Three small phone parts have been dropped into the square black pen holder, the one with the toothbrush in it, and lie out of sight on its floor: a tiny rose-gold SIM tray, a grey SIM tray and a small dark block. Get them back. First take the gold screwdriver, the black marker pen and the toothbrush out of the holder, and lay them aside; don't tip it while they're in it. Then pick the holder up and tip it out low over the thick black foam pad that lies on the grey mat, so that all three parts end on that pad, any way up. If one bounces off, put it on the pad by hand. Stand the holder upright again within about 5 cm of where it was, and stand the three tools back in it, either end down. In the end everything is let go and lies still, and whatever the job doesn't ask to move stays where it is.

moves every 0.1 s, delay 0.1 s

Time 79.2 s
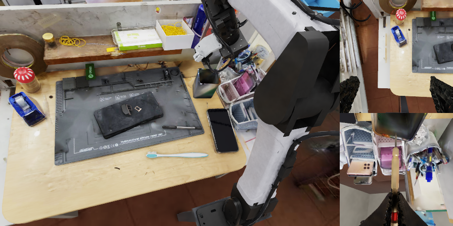C560 R562601361556580520470498595009 L416565288484586548596503527094

R487483513521483495493
R487484514521486497493
R488499515518492499493
R488512514515497500493
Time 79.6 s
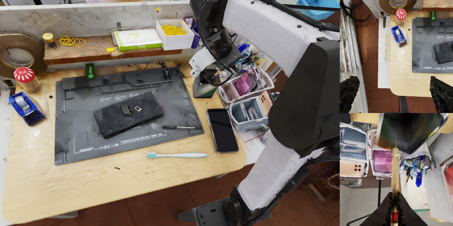C560 R558604359555576534455494589009 L416565288484586548596503527094

R491506515514499501493
R491506514513500501493
R491507514512501502493
R492511512510501501493
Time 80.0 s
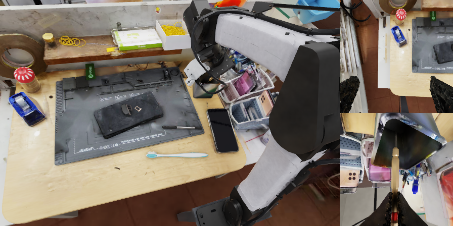C560 R556611359555575537452491588009 L416565288484586548596503527094

R493508511510502501493
R495509510508502501493
R496508508508502501493
R497507507507502501493
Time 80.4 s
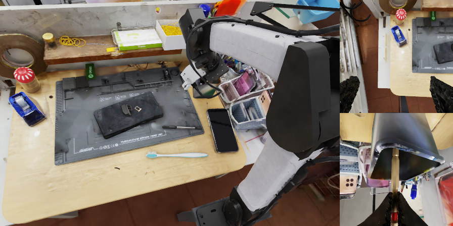C560 R555615359555575538452491587009 L416565288484586548596503527094

R497506507507502501493
R496505507506502501493
R496505507506502500493
R496506506506502500493
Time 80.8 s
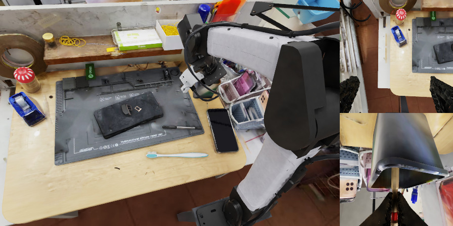C560 R554618359555575537451492587009 L416565288484586548596503527094

R497505506506502500493
R498502506507502501493
R499499507507502501493
R499497508507502501493
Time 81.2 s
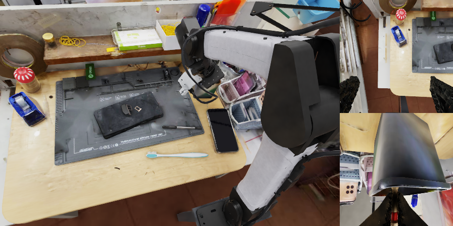C560 R554621358555575537451493587009 L416565288484586548596503527094

R499496508507502501493
R499496508507502501493
R499496508507502501493
R499496507506502501493
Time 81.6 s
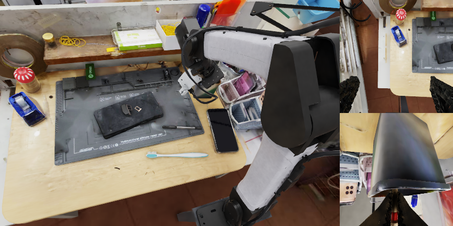C560 R553620359555574538452491587009 L416565288484586548596503527094

R499497505505502501493
R499498503503501500493
R500499501
hold
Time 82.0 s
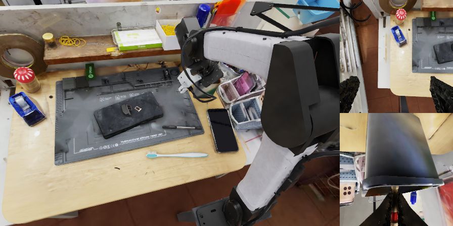C560 R553620361555573541453487587009 L416565288484586548596503527094

hold
hold
hold
R500499499500500500519
R500499499500500500519
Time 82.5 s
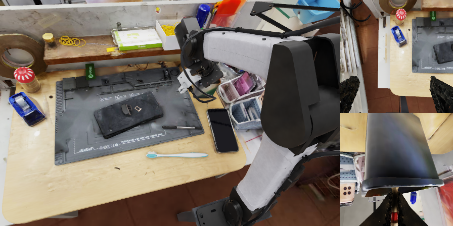C560 R553620360556573540453487587011 L416565288484586548596503527094

R500499499500500500515
hold
hold
hold
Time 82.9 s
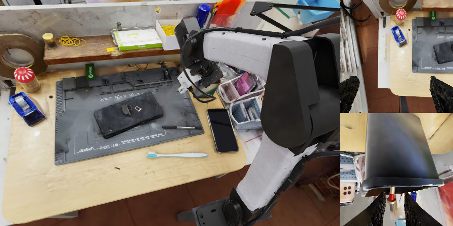C560 R553620360556572540453487587026 L416565288484586548596503527094

R494487485497503501500
R489474471495506501500
R479473464494509504500
R473473463496511508500
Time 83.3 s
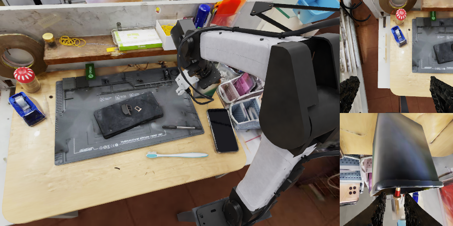C560 R549618356556574537455490589026 L416565288484586548596503527094

R474479463496513510500
R473490460494514512500
R470497460493514514500
R467503460492515515500
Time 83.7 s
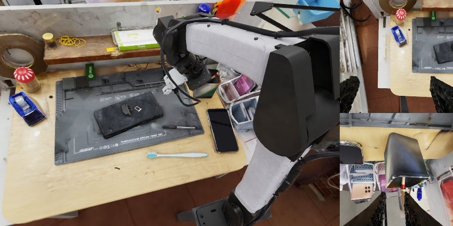C560 R539614348553579531465487593026 L416565288484586548596503527094

R474504467492512512500
R475509468491512512512
R475516466490513513512
R470521462488513514507
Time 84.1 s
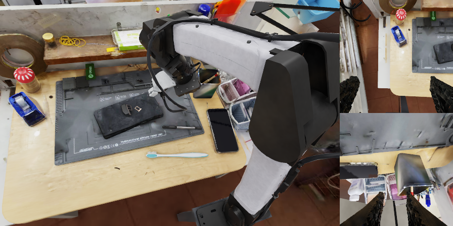C560 R531616340546585525476485596037 L416565288484586548596503527094

R476518468489510511500
R480524466488510511500
R483529463487511511500
R481534458486511512500
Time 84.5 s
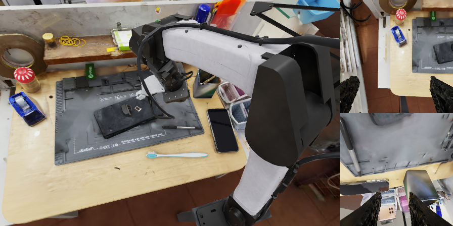C560 R524621333539590517486488598038 L416565288484586548596503527094

R479536463488510512500
R480535471491508512500
R483532478493507510500
R486525484494506509500
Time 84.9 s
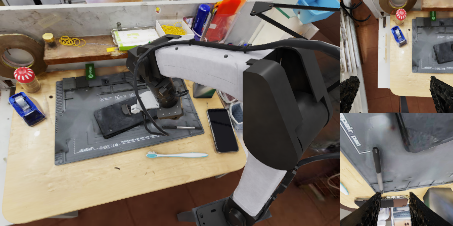C560 R521631324534594508493494600038 L416565288484586548596503527094

R489521488495504506500
R494521489494502504500
R497521489493501502500
R498519489493501501500
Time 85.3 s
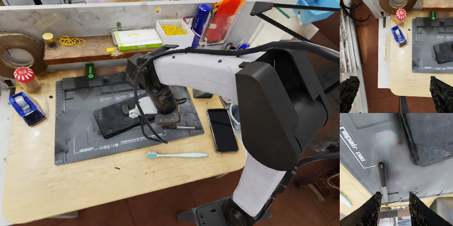C560 R520635322531595507495494600038 L416565288484586548596503527094

R498517490493501501500
R499515490494501501500
R499516490493501501500
R500516489493501501500
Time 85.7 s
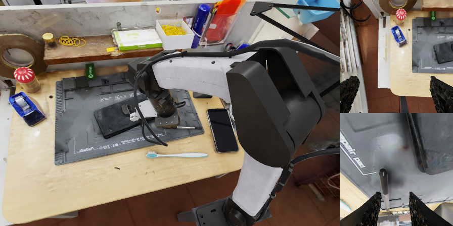C560 R520638322532594506495495600038 L416565288484586548596503527094

R499513490493501501500
R499510490494501501500
R498508491494501501500
R498507491494501501500
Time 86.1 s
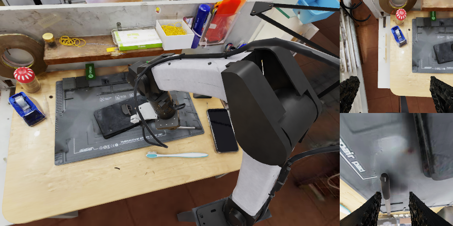C560 R521640321533594506495495600038 L416565288484586548596503527094

R498507491494501501500
R498507491494501502500
R498506492495500501500
R499503494496500501500
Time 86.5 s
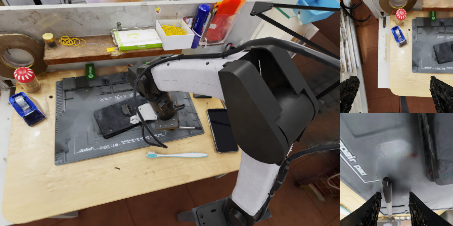C560 R520641320532595503496498600038 L416565288484586548596503527094

R500502496
R501500497
R501500497
R501500497
R501500497
R501500497
R501500497
R500500497
R501500498
R501500498
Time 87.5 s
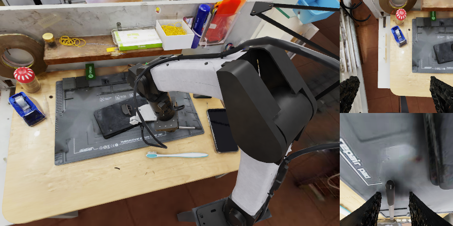C560 R520641320531595502496499600038 L416565288484586548596503527094

hold
hold
hold
hold
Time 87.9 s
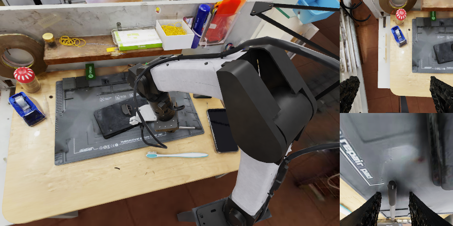C560 R520641319531595501496500600038 L416565288484586548596503527094

hold
R501500500500500499462
R501500500500500499462
R501500500500500499483
R501500500500500500493
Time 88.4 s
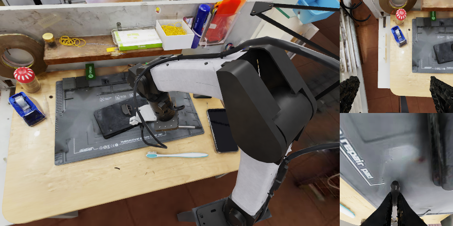C560 R520641319531595501496500600008 L416565288484586548596503527094

R501500500500500500493
R501500501500500500493
R502483499499500500493
R503466497498499500493
R502452510502501506493
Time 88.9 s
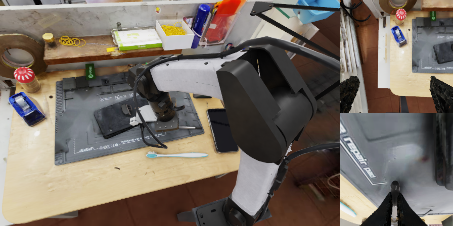C560 R521640317533594497496505600008 L416565288484586548596503527094

R497440526509503515493
R498434539514506522493
R501432546517508525493
R502435547517509526493
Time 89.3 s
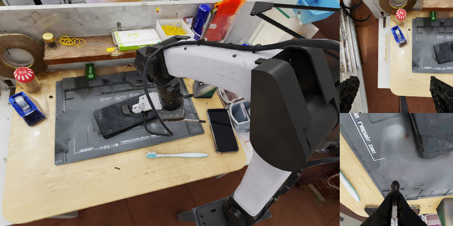C560 R522626324519598501501499600008 L416565288484586548596503527094

R501437547518508526493
R500438546519508526493
R499438546520508527493
R498439546522508528493
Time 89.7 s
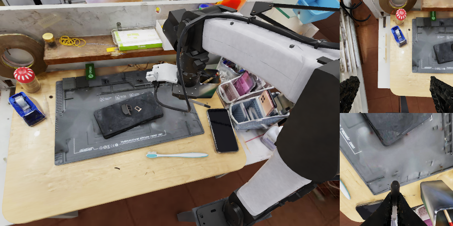C560 R525614334499600509514491599008 L416565288484586548596503527094

R497439548525508528493
R497440549527509529493
R496439550529509529493
R498441548530509530493
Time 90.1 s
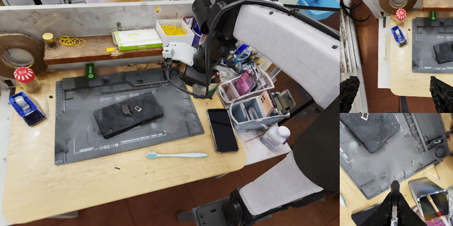C560 R528605342479596520527486595008 L416565288484586548596503527094

R500445544529510529493
R502451538528511529493
R503452536528511529493
R504453533527510527493
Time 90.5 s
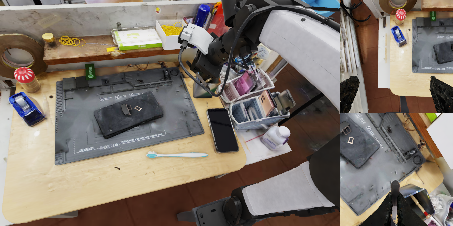C560 R531600348461585536541481589008 L416565288484586548596503527094

R504452532527509524493
R503452530526508521493
R503456525523507516493
R504459522521506513493
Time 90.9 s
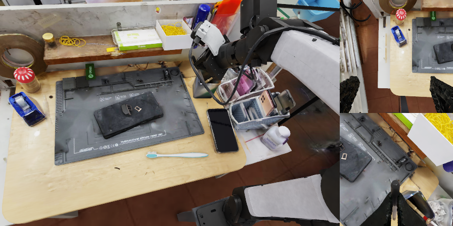C560 R533599350452574546552482584008 L416565288484586548596503527094

R505462520519506510493
R507464518518505509493
R506464517518505507493
R505463517518504506493
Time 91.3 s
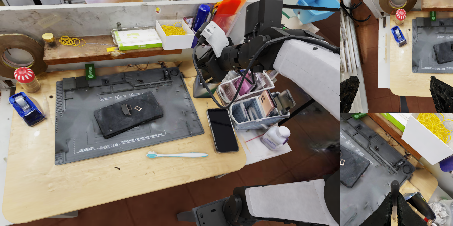C560 R534599351449571549556483581008 L416565288484586548596503527094

R503462517518503505493
R503461517517502504493
R503462517517503504493
R503463516516503503493
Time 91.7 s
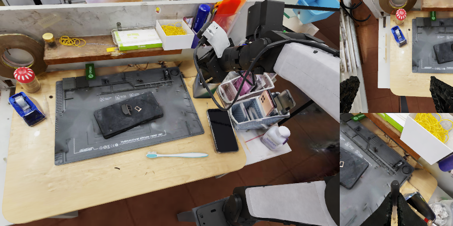C560 R535598351449569551557483580008 L416565288484586548596503527094

R503466515515502503493
R501475513512501502493
R501484512509501501493
R500490510506500500493
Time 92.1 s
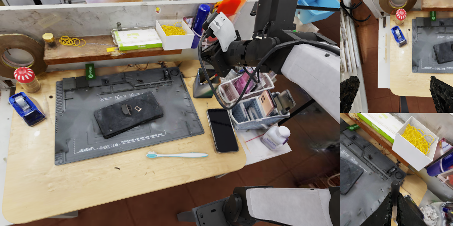C560 R535591354448562559559476577008 L416565288484586548596503527094

R500494506504500500493
R500496504
R500498502
hold
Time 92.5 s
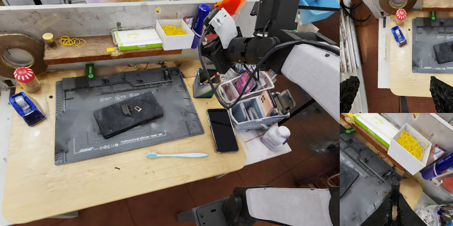C560 R535590355448560561559474576008 L416565288484586548596503527094

hold
hold
R504508504503499500493
R507516507506499501493
R512531507506499500493
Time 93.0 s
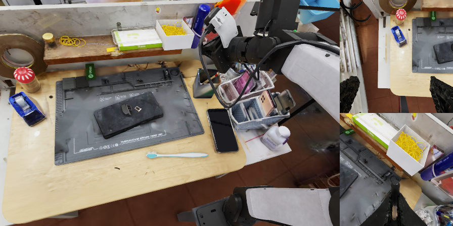C560 R536589356448557563560472575008 L416565288484586548596503527094

R514544504503499500493
R513545504
R512543504502499499493
R509538503
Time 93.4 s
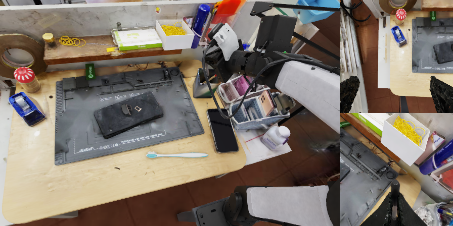C560 R541601357448556565561471574008 L416565288484586548596503527094

R507533500500499499493
R505528499
R504527497498499500493
R503527495496499500493
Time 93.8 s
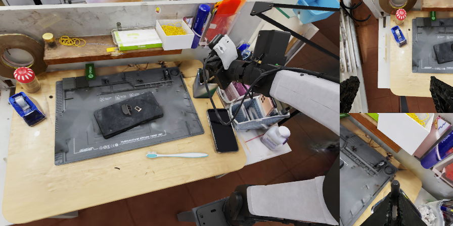C560 R544607357449555566562470573008 L416565288484586548596503527094

R503526495496499500493
R502525494495499499493
R502526493495499499493
R502526493495499499493
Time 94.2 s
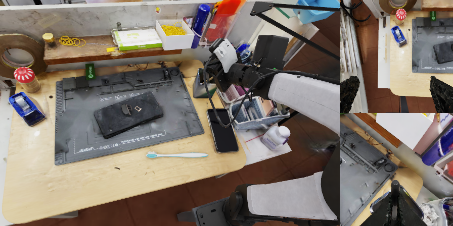C560 R545609357449555566562471573008 L416565288484586548596503527094

R502527493495499499493
R501524493495499499493
R500520493496498499493
R500518494496498499493
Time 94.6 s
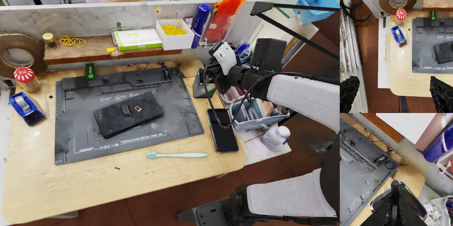C560 R545611357449556566562471573008 L416565288484586548596503527094

R500518494496499499493
R500518494496499499493
R500518493496499500493
R500516494496499500493
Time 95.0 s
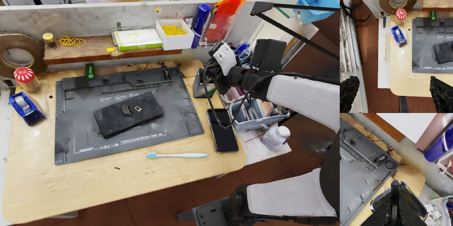C560 R545613357449557565562472573008 L416565288484586548596503527094

R500510496
R500503499
hold
hold
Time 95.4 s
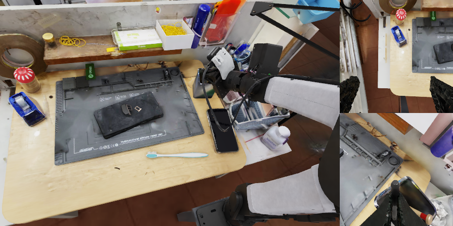C560 R545616356448558563561474574008 L416565288484586548596503527094

R500500499500500500519
R500500499500500500519
R500500499500500500515
hold
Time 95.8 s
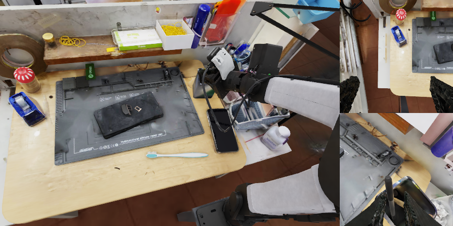C560 R545616356448558563561474575025 L416565288484586548596503527094

hold
hold
R506494488497500499500
R512488475494499498500
R514486470493499497500
